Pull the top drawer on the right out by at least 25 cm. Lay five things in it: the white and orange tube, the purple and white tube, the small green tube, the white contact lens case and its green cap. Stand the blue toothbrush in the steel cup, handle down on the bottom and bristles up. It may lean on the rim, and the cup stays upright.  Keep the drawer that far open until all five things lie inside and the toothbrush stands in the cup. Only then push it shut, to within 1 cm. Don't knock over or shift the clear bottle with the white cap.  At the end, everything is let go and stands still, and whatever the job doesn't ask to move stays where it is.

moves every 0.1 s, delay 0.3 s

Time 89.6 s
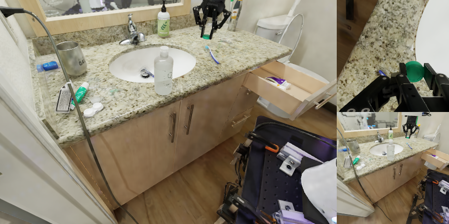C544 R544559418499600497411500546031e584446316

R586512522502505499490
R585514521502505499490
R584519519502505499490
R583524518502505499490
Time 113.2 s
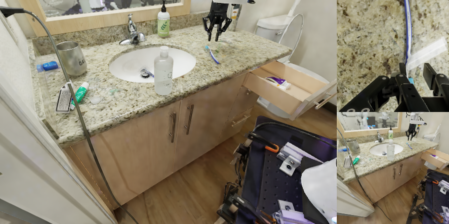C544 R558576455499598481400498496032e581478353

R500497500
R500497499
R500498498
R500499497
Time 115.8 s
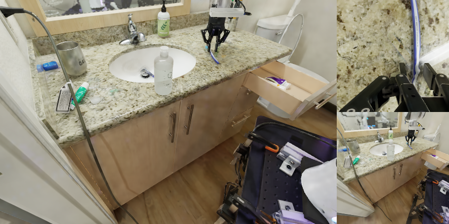C544 R559588451503598479400502496032e579480354

R498503504
R499501503
R500500502
R500499502
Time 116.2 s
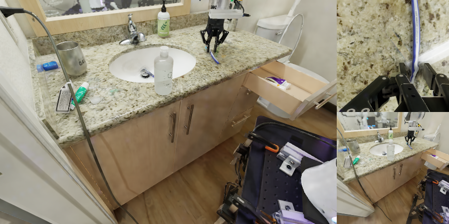C544 R558589452502598481400501494032e579481354

R499499502
R498499501
R498499500
hold
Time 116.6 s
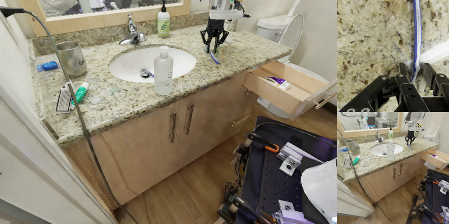C544 R559589453502598481400501494032e579481354

hold
hold
hold
hold
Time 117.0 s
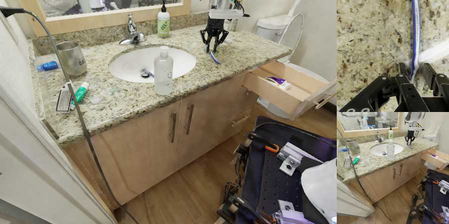C544 R558589453501598481400500494032e579481354

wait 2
R500499500500501500468
R500499500500501500468
R501499499500500500471
R501499499500500500481
R501499499500500500489
R501499499500500500490
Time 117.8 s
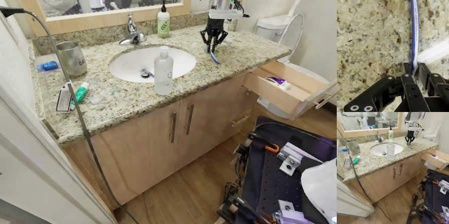C544 R558589453501598481400500494015e579481354

R501499499500500500490
hold
R490486496501499500490
R479473493503497501490
R460457485507493503490
R445445477511489505490
R435442468514485507490
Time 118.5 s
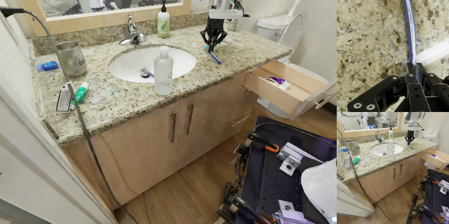C544 R557589453501598481400500494010e579480353

R433443461516483509490
R434449457516481509490
R437453455517480510490
R438458456516480510490
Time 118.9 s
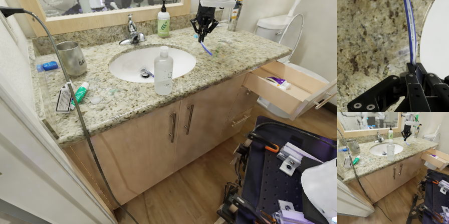C544 R540574451496600492401495484010e576472346

R437460457516479511490
R435461458515479512490
R433462459515479512490
R431463460514480513490
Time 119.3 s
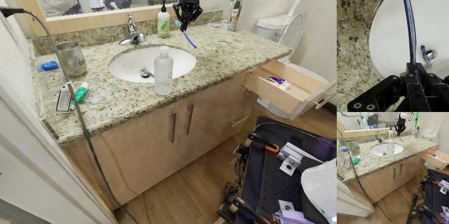C544 R516560442485599506407488464010e575460334

R430464461513480514490
R429466463513480515490
R429467464512479515490
R428469465512479515490
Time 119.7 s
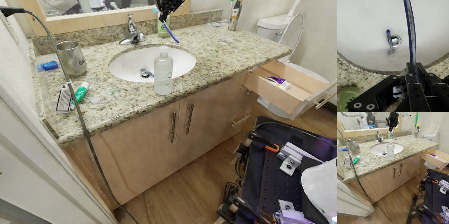C544 R493548433470594515419483444010e576454327

R426470466512479515491
R423470468511479516491
R421471471510479516491
R418475475510479517491
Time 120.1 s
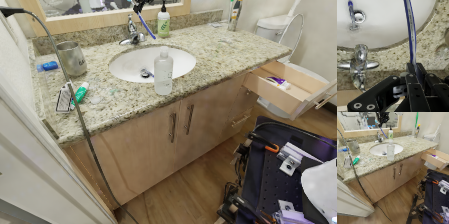C544 R470539422452586516435478427010e574453324

R416479478509478518491
R413483480509478519491
R411485481508478520491
R410491482507477521491
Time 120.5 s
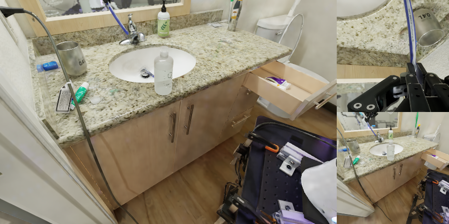C544 R447530410435576511457475413010e571455324

R410495481506476523491
R421505485505477522491
R433512490503479520491
R456510499502486515491
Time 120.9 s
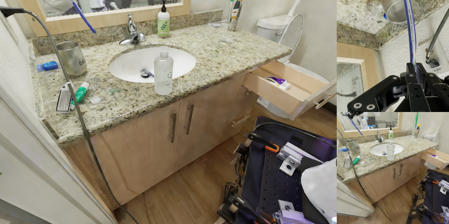C544 R422526401422562498483476404010e564465331

R473504505501492510491
R485496505500496506491
R490490500500497504491
R492490497501498503491
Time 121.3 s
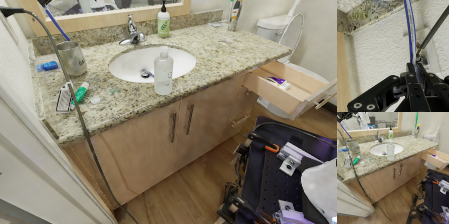C544 R406530396415550485505478403010e556480339

R493493495501498502491
R495498495
R497501497
R499503499
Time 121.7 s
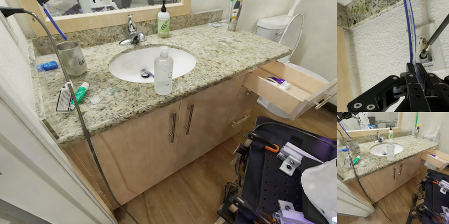C544 R403529398413547483507478403010e554485340

R500502500
hold
hold
hold
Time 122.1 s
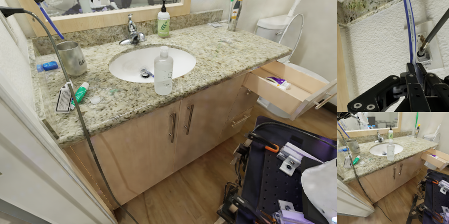C544 R402528397413546482509479403010e554485340

hold
R502511500
R503522500
R505537500
R506548501
R508554502
R508554503
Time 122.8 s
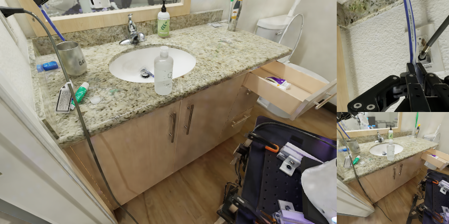C544 R402531397413546482509479403009e554487341

R508548503
R508542503500503501491
R506531503500503501491
R505522502500503501491
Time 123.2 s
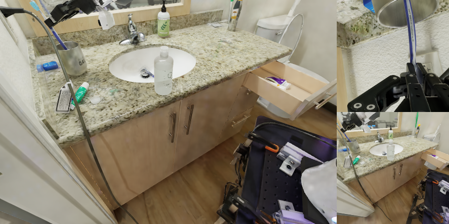C544 R404547397414547480511479403009e553492343

R504513502500503501491
R504508502500503501491
R503504502500503501491
R503501502500503501491
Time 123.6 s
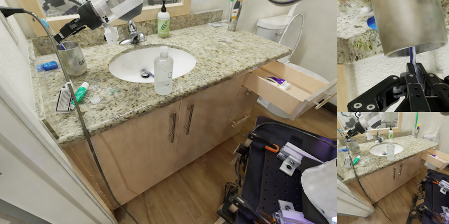C544 R405558397414547480511479403010e553497345

R503500501500503501491
R503500501500503501491
R503501501500503501491
R503502502500503500491
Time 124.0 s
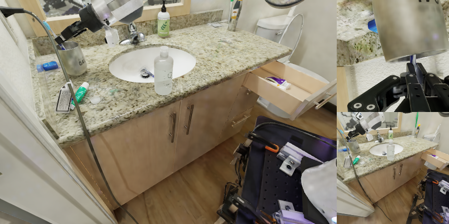C544 R405559397414547480511479403009e553497345

R504502501
R503501500
R503499499
R502498499
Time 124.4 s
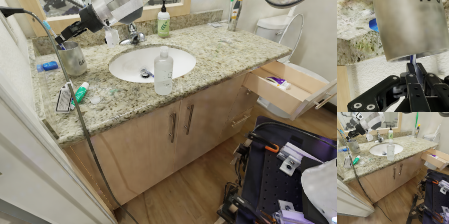C544 R405559398413546482510479403009e553497346

R502497499
R501497499
R501497499
R501498499
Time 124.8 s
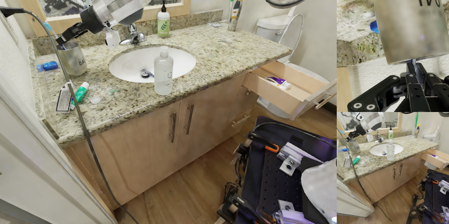C544 R406560398413546482508479403010e554497346

hold
hold
R501502501
R501502501
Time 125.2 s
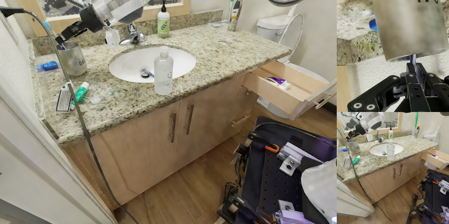C544 R406559398413546482509479403010e554496346

hold
hold
hold
hold
